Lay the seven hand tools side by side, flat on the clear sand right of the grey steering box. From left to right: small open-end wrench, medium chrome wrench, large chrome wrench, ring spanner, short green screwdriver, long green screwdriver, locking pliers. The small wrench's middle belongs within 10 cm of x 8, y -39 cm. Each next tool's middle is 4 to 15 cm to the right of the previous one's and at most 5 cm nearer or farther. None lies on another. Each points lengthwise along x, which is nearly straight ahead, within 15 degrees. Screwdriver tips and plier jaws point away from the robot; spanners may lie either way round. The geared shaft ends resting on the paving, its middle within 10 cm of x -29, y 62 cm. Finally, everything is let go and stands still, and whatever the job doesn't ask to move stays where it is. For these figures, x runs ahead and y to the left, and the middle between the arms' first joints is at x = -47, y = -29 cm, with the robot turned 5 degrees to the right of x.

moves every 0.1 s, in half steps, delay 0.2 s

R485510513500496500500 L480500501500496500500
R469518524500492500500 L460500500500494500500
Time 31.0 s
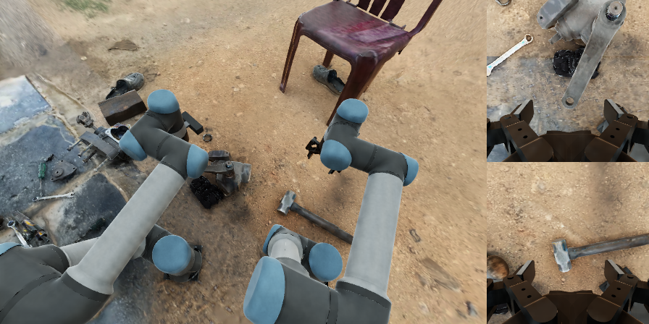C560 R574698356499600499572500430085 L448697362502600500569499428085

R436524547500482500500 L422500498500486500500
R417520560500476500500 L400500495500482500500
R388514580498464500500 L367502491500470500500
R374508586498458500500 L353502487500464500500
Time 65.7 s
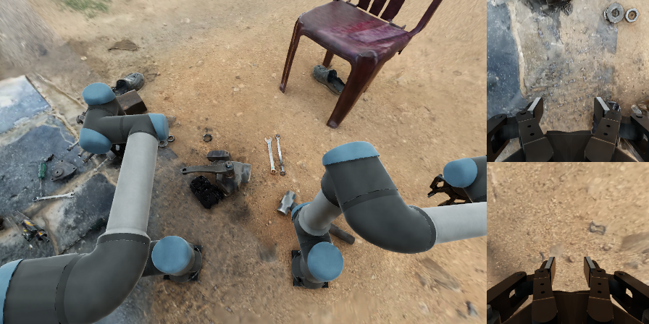C560 R683710326499600500553500415036 L396702371500600500573500568063

L365516399500480500506
L367518396500478500500
L373522392500480500516
L374524390500480500513
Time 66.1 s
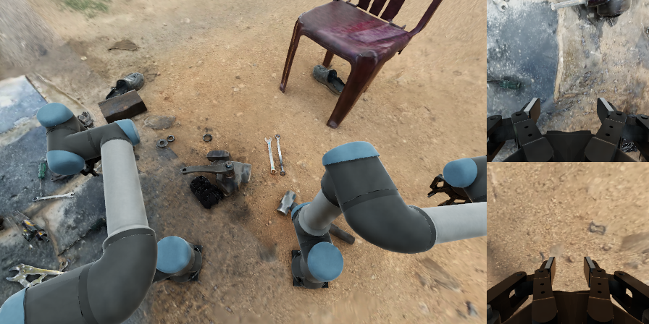C560 R683710326499600500553500415036 L368705351500600500562500578071

L378526386500482500513
L380528384500482500500
L386530379500484500500
L388530379500484500500
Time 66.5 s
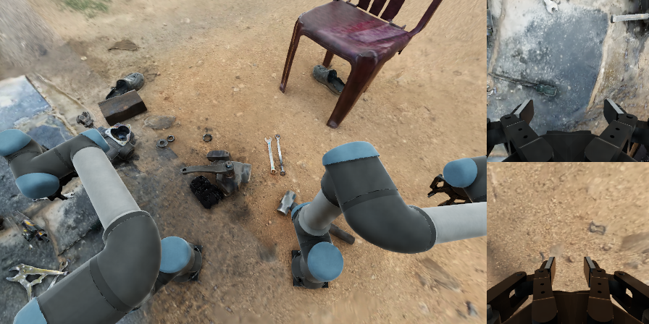C560 R683710326499600500553500415036 L348709334500600500554500584085

L394534375500484500500
L396538375500484500500
L400544373500486500500
L402548373500488500500
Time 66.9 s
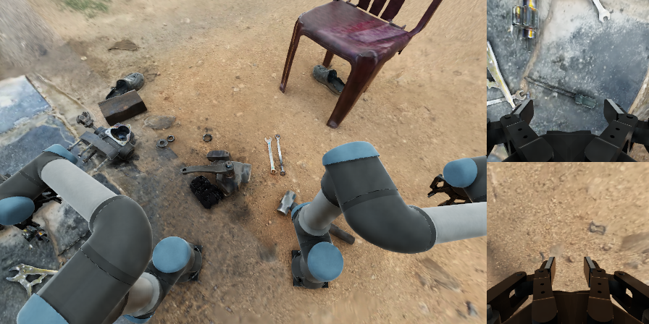C560 R683710326499600500553500415036 L329715312500600500545500589085

L407556370500488500500
L411562370500488502500
L422572382500492502500
L433578393
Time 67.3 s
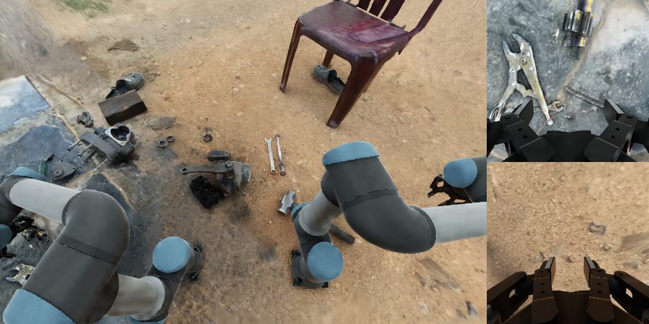C560 R683710326499600500553500415036 L311725290500600500538500593085

L452578418
L463574438
L480560467
L489550481
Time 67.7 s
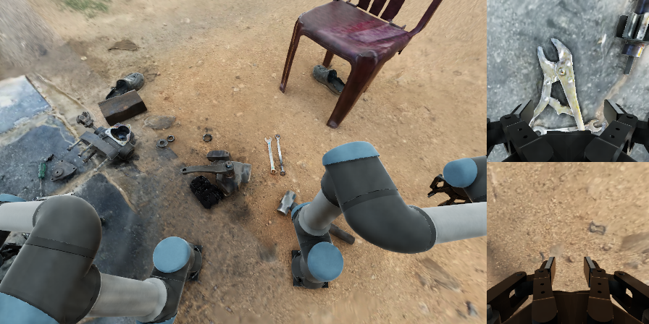C560 R683710326499600500553500415036 L300739272500600500535500594085

L500526492
L500512492
L502500494
L500500496
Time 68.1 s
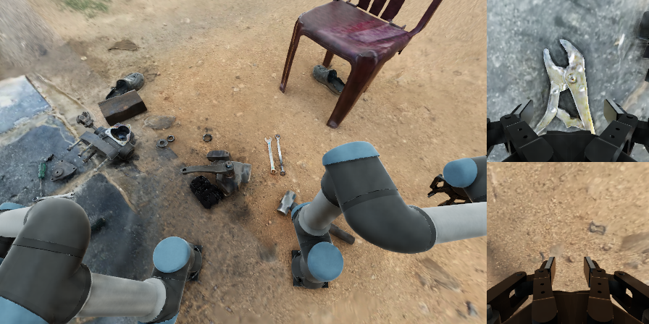C560 R683710326499600500553500415036 L298747269500600500535500594085

L500498496
L500498496
hold
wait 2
L502518500
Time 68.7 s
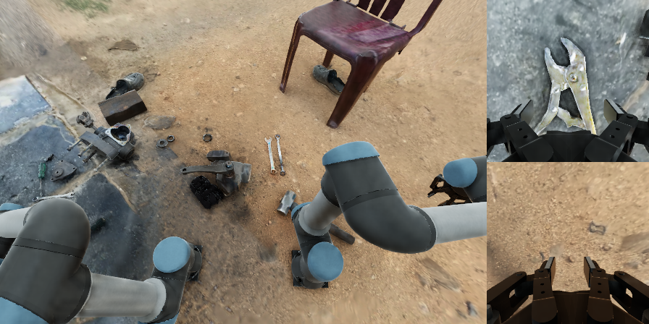C560 R683710326499600500553500415036 L298747269500600500535500594085

L504538500500502500500
L504554500
L502558500
L502552500
L502546500
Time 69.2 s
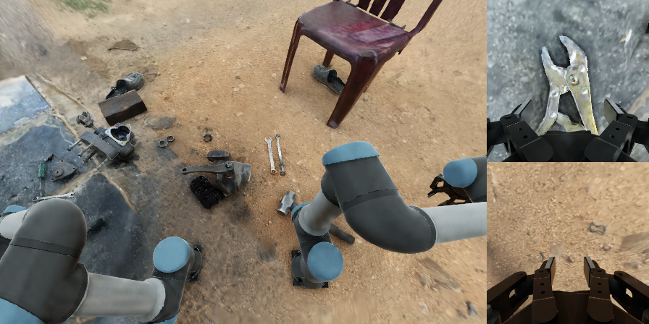C560 R683710326499600500553500415036 L298753269499600500536500593085

L502530500
L502522500
L502512500
L502510500
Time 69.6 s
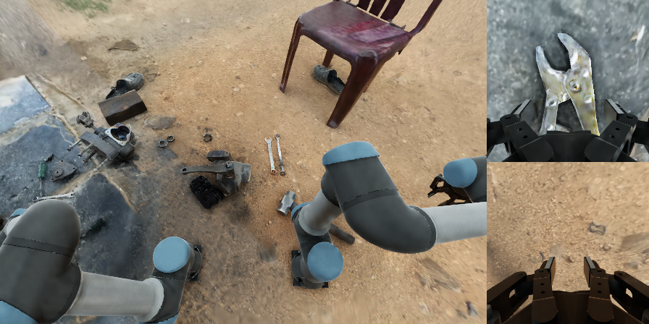C560 R683710326499600500553500415036 L298759269499600500536501593085

L502506500
L502506500
L502504500500500498490
L502504500500500498490
L502504500500500500484
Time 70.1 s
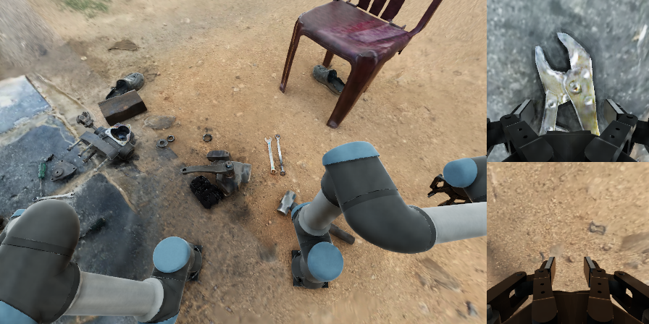C560 R683710326499600500553500415036 L298760269500600500536500593084

L500502500500500500493
L500500500500500500460
L500496500500500498460
L500494500500500500460
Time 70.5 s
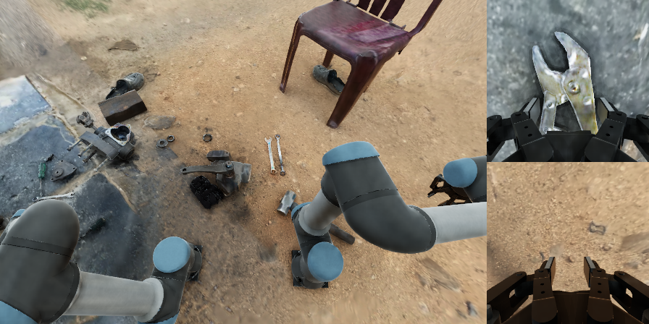C560 R683710326499600500553500415036 L299761269500600500536500593069

L500494500500500500460
L500492500
L498486500
L498468502
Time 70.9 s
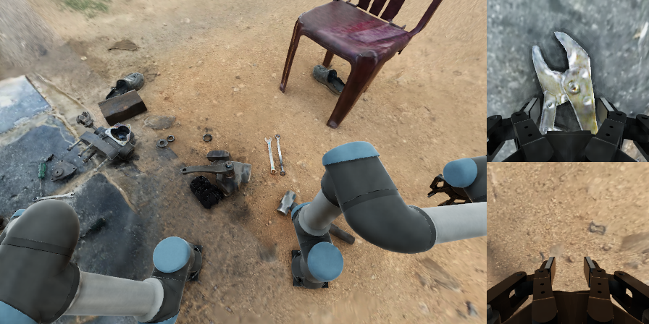C560 R683710326499600500553500415036 L299761269500600500536500593069

L496450502
L496434500
L496428500
L496438502
